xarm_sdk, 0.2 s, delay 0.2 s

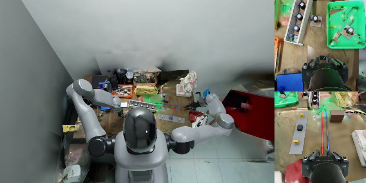R 417 -458 35, 14 55 -82, 97 -25 0, 20. L 373 139 80, 3 -12 -99, -100 1 -3, 25. Camera -193 9 1502, 49 -1 -87, -6 -100 -2
right.set_servo_cartesian([417.2, -457.9, 35.2, -179.7, -34.4, 75.3])
right.set_gripper_position(171)
left.set_servo_cartesian([372.9, 138.9, 80.0, -178.0, -6.8, -90.7])
left.set_gripper_position(206)

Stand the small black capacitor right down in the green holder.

right.set_servo_cartesian([417.2, -458.0, 35.2, -179.7, -34.5, 75.3])
left.set_servo_cartesian([423.1, 103.3, 104.5, -175.7, -2.8, -96.0])
left.set_gripper_position(0)
